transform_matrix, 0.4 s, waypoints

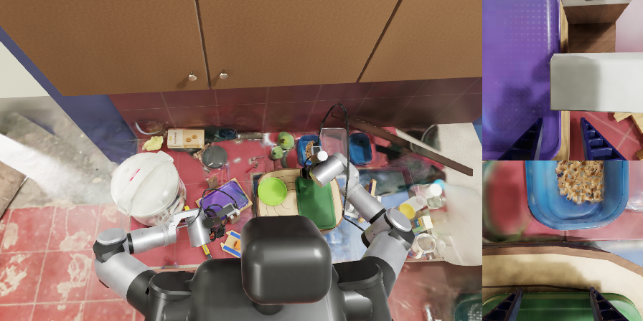R 476 -271 76, 37 -1 -93, -3 -100 0, 60. L 301 132 35, 27 -25 -93, -86 -50 -11, 35. Camera 8 49 1307, 41 -2 -91, -5 -100 -1
right matrix: 0.929 -0.026 0.369 0.476 -0.024 -1.000 -0.010 -0.271 0.369 0.001 -0.929 0.076; gripper: 0.060
left matrix: 0.439 -0.857 0.269 0.301 -0.828 -0.502 -0.249 0.132 0.349 -0.114 -0.930 0.035; gripper: 0.035

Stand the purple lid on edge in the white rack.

right matrix: 0.928 -0.023 0.372 0.441 -0.020 -1.000 -0.011 -0.270 0.372 0.003 -0.928 0.078
left matrix: 0.433 -0.860 0.271 0.302 -0.832 -0.497 -0.247 0.132 0.347 -0.119 -0.930 0.036; gripper: 0.000
